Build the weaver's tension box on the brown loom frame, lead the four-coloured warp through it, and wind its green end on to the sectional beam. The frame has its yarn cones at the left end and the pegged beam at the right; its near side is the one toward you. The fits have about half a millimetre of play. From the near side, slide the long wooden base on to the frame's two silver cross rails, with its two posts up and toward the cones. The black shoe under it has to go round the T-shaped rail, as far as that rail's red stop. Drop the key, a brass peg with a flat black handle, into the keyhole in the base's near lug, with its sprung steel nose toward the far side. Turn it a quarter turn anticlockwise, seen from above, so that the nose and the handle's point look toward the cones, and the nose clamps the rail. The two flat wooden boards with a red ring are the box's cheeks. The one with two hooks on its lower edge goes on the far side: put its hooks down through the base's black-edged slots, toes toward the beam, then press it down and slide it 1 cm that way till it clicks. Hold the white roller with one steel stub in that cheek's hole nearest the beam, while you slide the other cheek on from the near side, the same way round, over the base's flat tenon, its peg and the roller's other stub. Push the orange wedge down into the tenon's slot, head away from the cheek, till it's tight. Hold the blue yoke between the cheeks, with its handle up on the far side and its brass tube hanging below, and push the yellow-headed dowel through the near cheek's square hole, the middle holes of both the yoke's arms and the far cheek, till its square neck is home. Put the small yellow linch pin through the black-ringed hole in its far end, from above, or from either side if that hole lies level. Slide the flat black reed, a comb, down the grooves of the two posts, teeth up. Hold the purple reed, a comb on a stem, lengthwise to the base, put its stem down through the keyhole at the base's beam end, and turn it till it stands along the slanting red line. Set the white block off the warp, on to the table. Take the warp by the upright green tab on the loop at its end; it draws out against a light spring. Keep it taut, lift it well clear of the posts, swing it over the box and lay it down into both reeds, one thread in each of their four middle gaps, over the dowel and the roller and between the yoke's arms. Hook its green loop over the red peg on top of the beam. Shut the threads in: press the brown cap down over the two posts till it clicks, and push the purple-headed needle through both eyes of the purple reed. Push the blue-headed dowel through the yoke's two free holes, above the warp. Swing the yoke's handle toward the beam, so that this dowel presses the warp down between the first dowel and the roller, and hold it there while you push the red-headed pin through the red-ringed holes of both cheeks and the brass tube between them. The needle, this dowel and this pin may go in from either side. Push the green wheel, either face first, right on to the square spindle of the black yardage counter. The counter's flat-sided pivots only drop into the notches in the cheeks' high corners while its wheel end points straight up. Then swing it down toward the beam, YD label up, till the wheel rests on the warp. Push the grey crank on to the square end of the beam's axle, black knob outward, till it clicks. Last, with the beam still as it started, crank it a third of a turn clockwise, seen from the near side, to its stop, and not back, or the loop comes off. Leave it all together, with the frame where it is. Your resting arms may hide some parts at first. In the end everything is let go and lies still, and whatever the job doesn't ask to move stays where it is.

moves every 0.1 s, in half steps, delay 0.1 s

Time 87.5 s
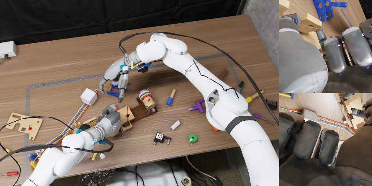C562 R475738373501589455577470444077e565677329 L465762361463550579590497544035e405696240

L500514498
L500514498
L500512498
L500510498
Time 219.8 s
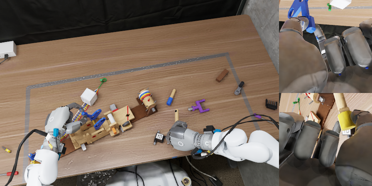C562 R537754340499565576600505498021e642688266 L446739353552576539448492585012e433718207

R431492470502476500490
R451492482502484500490e481530525
R451492482502484500490e477536524
R439494477502480500490
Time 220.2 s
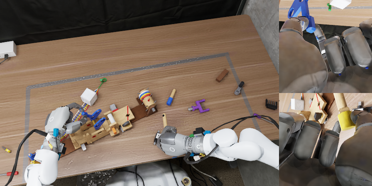C562 R526753335490565575599504511021e638693272 L446739353552576539448492585012e433718207

R426492471502476502490
R448492483502484502490
R451494482502486500490
R441496478502482500490
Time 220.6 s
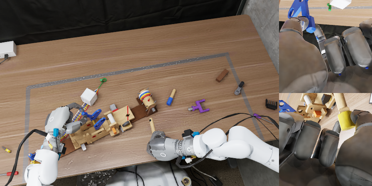C562 R515753330480564574597504523021e632700278 L446739353552576539448492585012e433718207

R428496471502478502490
R451496482502486500490
R451498482500486500490
R441500480500484500490
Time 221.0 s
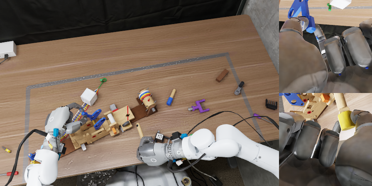C562 R504753325471564571594504534021e624706284 L446739353552576539448492585012e433718207

R430498474500482500490
R451498482502488500490
R450500484502490502490
R440506482500488500490e456510536
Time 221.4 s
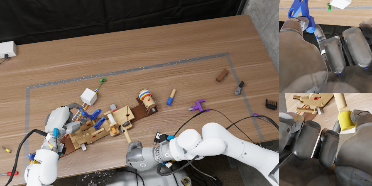C562 R493753321465563569590504543021e615711290 L446739353552576539448492585012e433718207

R428508471500486500490e444510544
R452504486502490500490
R453510488
R448518494
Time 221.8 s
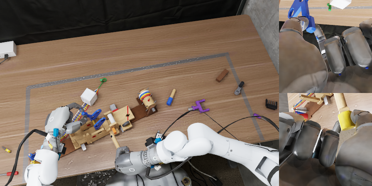C562 R482755317460563566587504549021e607713295 L446739353552576539448492585012e433718207

R446520487
R457516489e462506517
R476508497e482496519
R488512508
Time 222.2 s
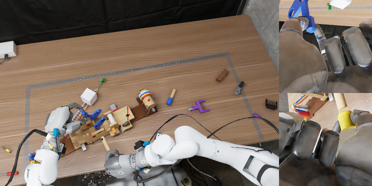C562 R474758315460564566587504549021e600715296 L446739353552576539448492585012e433718207

R493518515
R493520513
R496516511
R496512509
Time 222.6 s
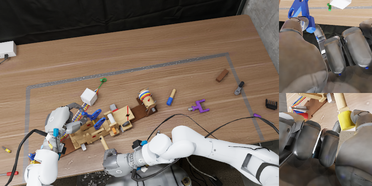C562 R472762317460563566587504549021e599715298 L446739353552576539448492585012e433718207

R496512509
R494512511
R494512511
R496506507
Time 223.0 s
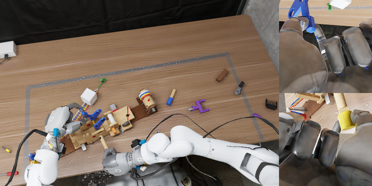C562 R471764318460563566587504549021e598715298 L446739353552576539448492585012e433718207

R499502504
hold
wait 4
L498500500500504500492
L498502500500506500492
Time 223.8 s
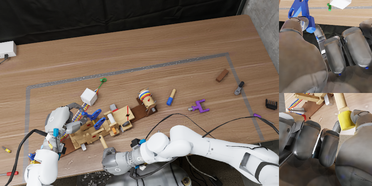C562 R471764319460563566587504549021e598715298 L447739353553576538449492586012e432717207

L494500501
L496498501
hold
hold
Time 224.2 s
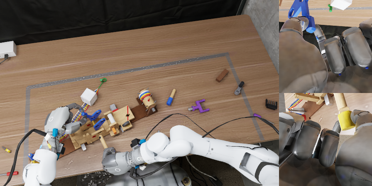C562 R471764319460563566587504549021e598715298 L446739353553576538450492586012e432717208

hold
hold
hold
hold
hold
L500500498
L500500498
L502502500
L502502498
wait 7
L500502500
L500504500
L500508500
L498510500
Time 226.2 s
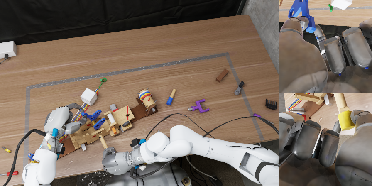C562 R471764319460563566587504549021e598715298 L446740353553576538450492586012e432717208

L498510500
L498508500
L500512500
L500514500
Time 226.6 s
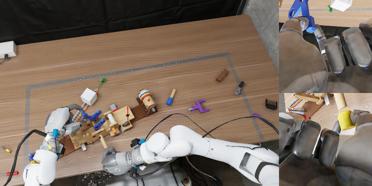C562 R471764319460563566587504549021e598715298 L446741353553576538450492586012e432717208

L500516500
L500516500
L500516500
L498514500
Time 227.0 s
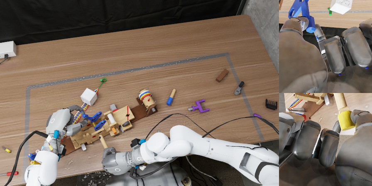C562 R471764319460563566587504549021e598715298 L446744353553576538450492586012e432717208

L498514502
L498516502
L500514502
L500512502
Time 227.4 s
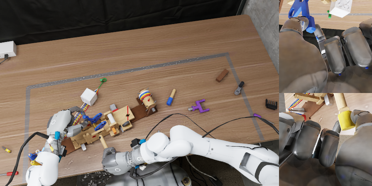C562 R471764319460563566587504549021e598715298 L446747353553576537450492586012e432718208

L500512502
L500512502
L500514502
L500514502
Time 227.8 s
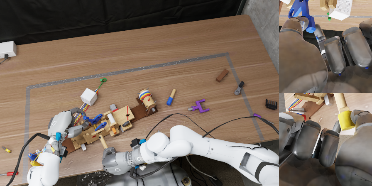C562 R471764319460563566587504549021e598715298 L446750353553576537450492586012e433718208

L498512502
L498508502
L500508502
L500506502
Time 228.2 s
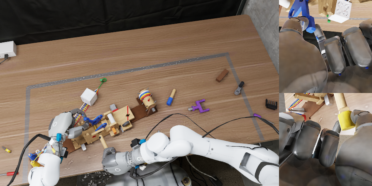C562 R471764319460563566587504549021e598715298 L446752353553576537450492586012e433718208

L500506502
hold
hold
hold
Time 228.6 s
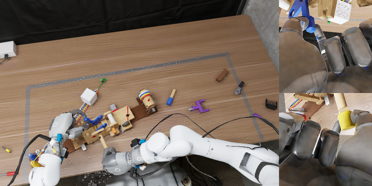C562 R471764319460563566587504549021e598715298 L446752353553576538450492586012e433718209

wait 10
R499500506500502500490
R496498511500506502490
R496498509500506502490
hold
R499502496
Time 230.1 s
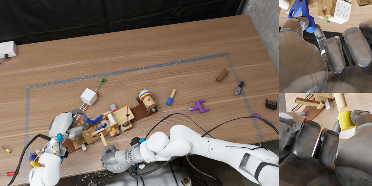C562 R471764321461563567588505547021e598715298 L446752353553576538450492586012e433718209

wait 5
R500500502
R497500505500500502490
R496498507
R498500508
R498500510
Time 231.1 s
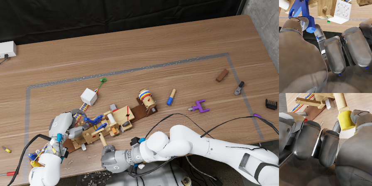C562 R470764321461563567588506546021e598715298 L446752353553576538450492586012e433718209

R495498513
R494498511
R494498509
R496500507
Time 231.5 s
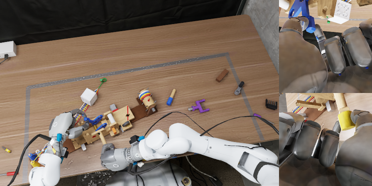C562 R469764323461563567588506546021e597715299 L446752353553576538450492586012e433718209

R496500507
R496500511
R493500515
R493500513
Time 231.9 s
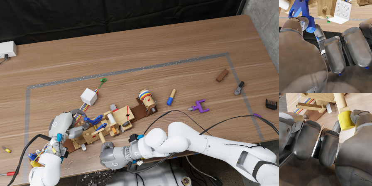C562 R468764324461563567588506546021e596715300 L446752353553576538450492586012e433718209

R493498513
R492498517
R493498515
R493498515
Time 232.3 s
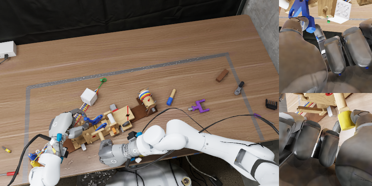C562 R467764327461563567588506546021e594714301 L446752353553576538450492586012e433718209

R493498515
R493498513
R493498513
R493498515
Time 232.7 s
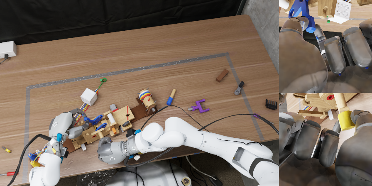C562 R466764329461563567588506546021e593714302 L446752353553576538450492586012e433718209

R493498515
R493498513
R494498511
R494498509
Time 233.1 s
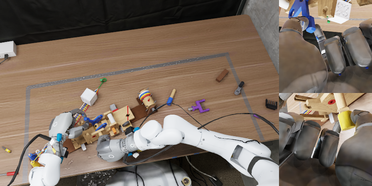C562 R465764331461563567588506546021e592713303 L446752353553576538450492586012e433718209

R496498509
R496498507
R496498507
R494498509
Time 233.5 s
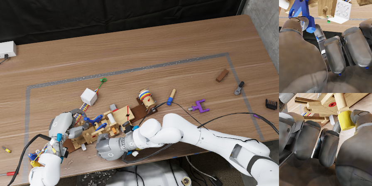C562 R464764332461563567588506546021e591713304 L446752353553576538450492586011e433718209

R494498509
R497498505
hold
hold
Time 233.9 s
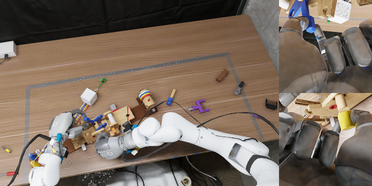C562 R464764333461563567588506546021e590713304 L446752353553576538450492586011e433718209

hold
L500500500498500500514
L500500500500500500512
L500498500500500500520
L500496500500500500513
L500492500500500500506
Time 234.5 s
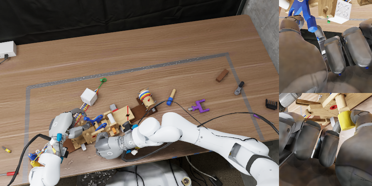C562 R464764334461563567588506546021e590713304 L446752353553576537450492586028e433718209

L500492500
L498494500
hold
hold
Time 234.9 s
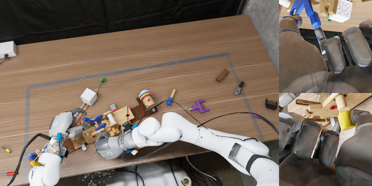C562 R464764334461563567588506547021e590712305 L446751353553576537450492586028e433718209

hold
R500500502
R497500504
R496500507
R496500507
R494498511
R493498515
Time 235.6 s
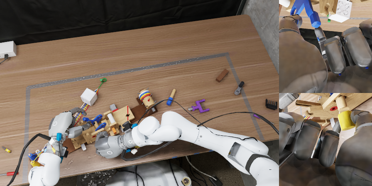C562 R463764335461563567588506547021e589712305 L446751353553576537450492586028e433718209

R493498513
R493500513
R492500517
R500500500
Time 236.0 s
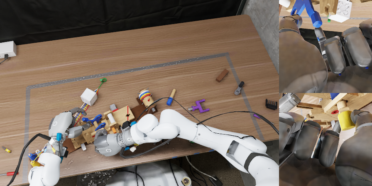C562 R462764337460563567588506547021e588712306 L446751353553576537450492586028e433718209

R500500500
hold
hold
hold
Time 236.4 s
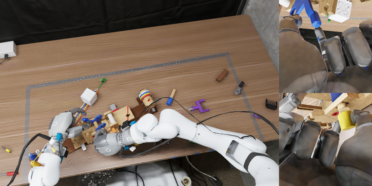C562 R462764337461563567588506547021e588711306 L446751353553576537450492586028e433718209

hold
R497500505
R496500511
R496500511
R496500507
R499500504
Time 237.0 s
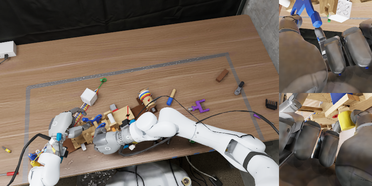C562 R461764338461563567588506547021e587711307 L446751353553576537450492586028e433718209

hold
hold
R500500502497500505490
R499500504494500511490
R502500502494500511490
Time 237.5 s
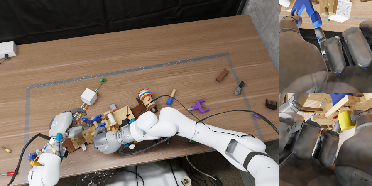C562 R461764339458563565588510547021e588711307 L446751353553576537450492586028e433718209

R502500502494500511490
R501500504500500498490
R499500504508502483490
R499498504512502480490
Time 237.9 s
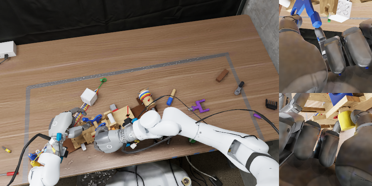C562 R461764339459564565588509547021e588711307 L446751353553576537450492586028e433718209

R499498504512500482490
R499498504507500485490
R498496508506500489490
R498496508500500500490
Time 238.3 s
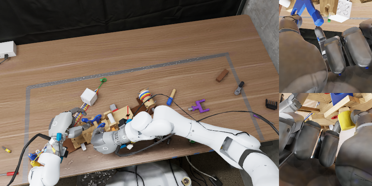C562 R461764339466564569588496547021e584710309 L446751353553576537450492586028e433718209

R498496508496500509490
R500498508495502513490
R501498506495502515490
R501498506496502509490
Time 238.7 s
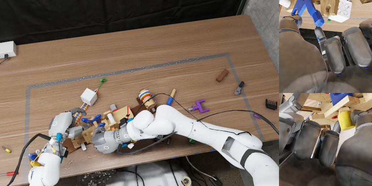C562 R461764339461564566588505548021e585710309 L446751353553576537450492586028e433718209

R501498506
R501498506
R501498506
R501498506
R501498506
R500500500
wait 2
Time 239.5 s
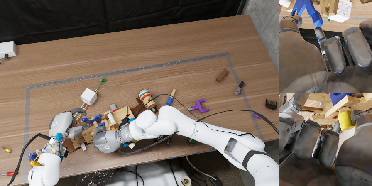C562 R461764339460564566588506547021e587710308 L446751353553576537450492586028e433718209

hold
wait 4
R500500500494498507490
R500500502491498516490
R501500504490500518490
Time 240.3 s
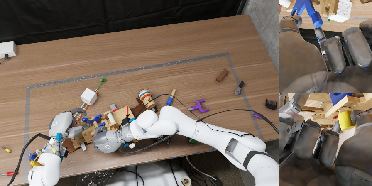C562 R461764339456564564587513548021e588711307 L446751353553576537450492586029e433718209

R502500502493502515490
R500500502503502495490
R500500502513500474490
R499498504517498469490
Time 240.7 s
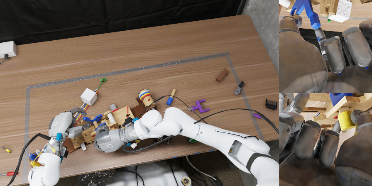C562 R461764339458564565588510547021e588711307 L446751353553576537450492586029e433718209

R499496504516498471490
R497498504513500478490
R497498504509500484490
R499498504500500500490
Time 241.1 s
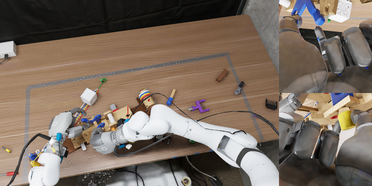C562 R461764339469564570588491547021e581709310 L446751353553576537450492586029e433718209

R499498504493500513490
R501498504492500521490
R501500504491500523490
R501500504493502513490
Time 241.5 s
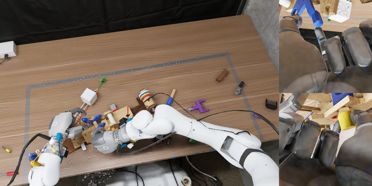C562 R461764339460564566587505548021e585710309 L446751353553576537450492586029e433718209

hold
hold
R499498504
R499498504
R499498504
R500500500
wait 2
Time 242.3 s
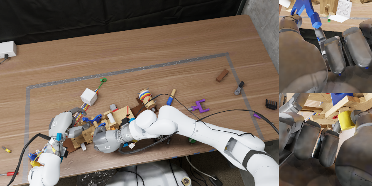C562 R461764339460564566588507547021e588710308 L446751353553576537450492586029e433718209

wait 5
R500500500494500511490
R502500498487500524490
R502500498486500530490
R502502498486500530490
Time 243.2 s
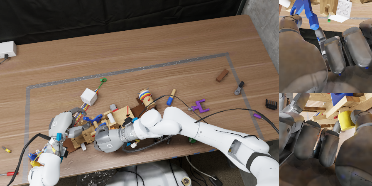C562 R461764339452562561586521547021e591712305 L446751353553576537450492586029e433718209

R502502498484500527490
R502502500484500527490
R502502500484500529490
R502502500484500529490
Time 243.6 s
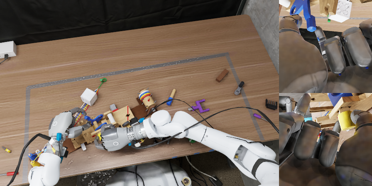C562 R461764339439557555579543544021e595715300 L446751353553576537450492586029e433718209

R502502498484500529490
R502504500484500529490
R502504500491502516490
R500504500495502503490
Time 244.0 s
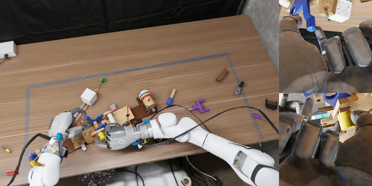C562 R461764339430550550570560539021e595717296 L446751353553576537450492586029e433718209

hold
hold
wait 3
R500500498497498505490
R500502500496498509490
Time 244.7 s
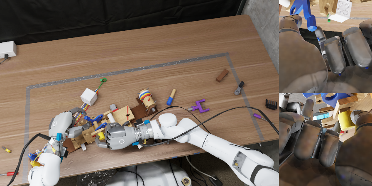C562 R461764339429550550569561538021e594718296 L446751353553576537450492586029e433718209

R500502502496500507490
R498500502
R497498504
R497496505
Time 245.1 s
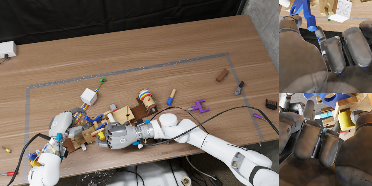C562 R461764340427548549567564537021e593718296 L446751353553576537450492586029e433718209

R497496505
R497498505
R497498505
R497496504e502494509
